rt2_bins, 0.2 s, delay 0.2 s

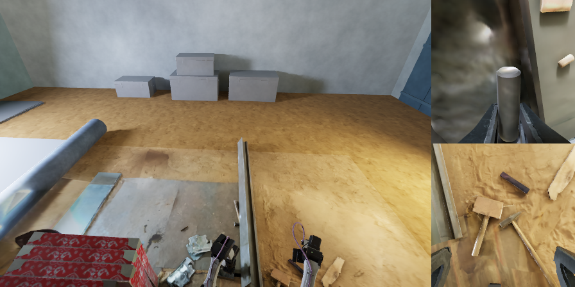R 277 -270 431, 46 0 -89, 0 -100 0, 90. L 299 156 29, 18 -1 -98, 97 -13 18, 17. Camera -512 7 1625, 81 26 -53, 30 -95 0

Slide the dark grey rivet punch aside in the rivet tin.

0 128 128 128 128 128 128 0 128 128 128 129 127 129 248
